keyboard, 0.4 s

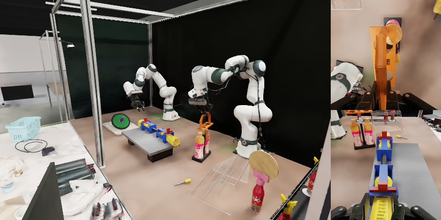R -224 484 1655, 49 61 -62, -79 0 -62, 41. L 287 404 1274, 24 94 24, -82 6 57, 17. Camera 755, 0 28 96, 100 0 0

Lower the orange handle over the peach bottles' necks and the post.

L> a1 x16
